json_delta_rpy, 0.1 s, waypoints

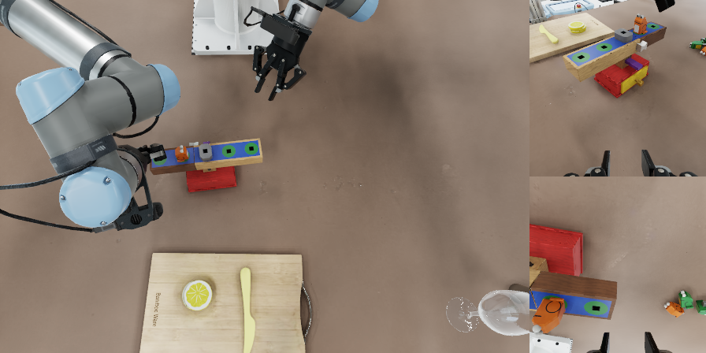R 508 -215 144, -60 -12 -79, 26 -96 -5, 41. L 317 64 88, 54 -42 -73, -61 -79 0, 38. Camera 848 10 803, -39 5 -92, 5 100 4

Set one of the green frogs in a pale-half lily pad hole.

{"right": {"position": {"x": -26.3, "y": -56.1, "z": -18.9}, "rotation": {"roll": 2.5, "pitch": -8.4, "yaw": 5.0}}, "left": {"position": {"x": 0.2, "y": 0.0, "z": -0.5}, "rotation": {"roll": 0.1, "pitch": 0.0, "yaw": -0.3}}}
